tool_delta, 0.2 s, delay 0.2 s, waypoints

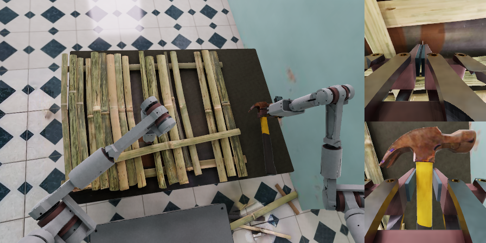R 483 794 365, -2 98 22, 100 2 -1, 25. L 14 850 256, 2 100 0, -14 0 99, 2. Camera 873, 16 92 36, 98 -17 0

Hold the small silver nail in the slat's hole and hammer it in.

R481429436535493500475 L500499500500500499499
